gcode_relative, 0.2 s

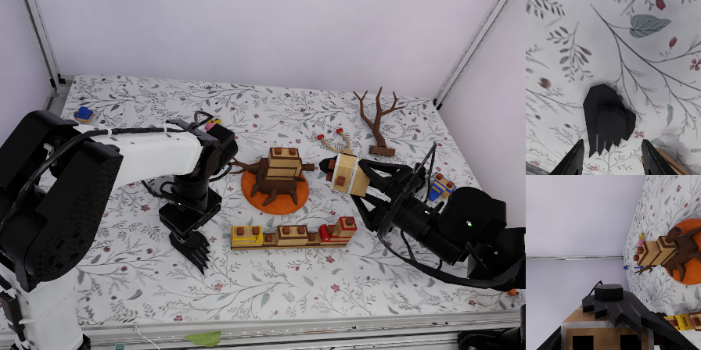R 257 -84 218, 81 56 -16, -11 -12 -99, 74. L 256 214 48, 0 0 -100, 72 -69 0, 52. Camera -122 206 699, 62 -18 -77, -10 -98 15

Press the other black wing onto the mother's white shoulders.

T1 G91 G1 X0.0 Y0.0 Z0.0 A0.0 B0.0 C0.0 S61.4
T2 G91 G1 X0.1 Y-0.3 Z-6.2 A0.0 B0.0 C0.0 S52.1
